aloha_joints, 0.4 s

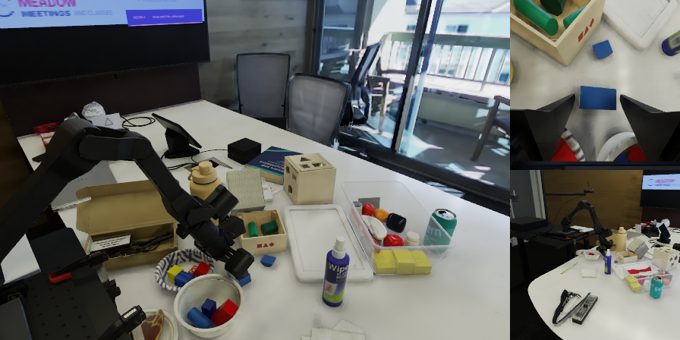R joints 1 142 76 3 9 -2, 488 -22 44, 45 -15 -88, -3 -99 15, 71. Camera 126 -509 638, 59 66 -46, 74 -67 -1
[0.011, 2.475, 1.322, 0.050, 0.157, -0.029, 0.82]

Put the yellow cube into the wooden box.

[0.011, 2.416, 1.307, 0.008, 0.158, -0.028, 0.84]
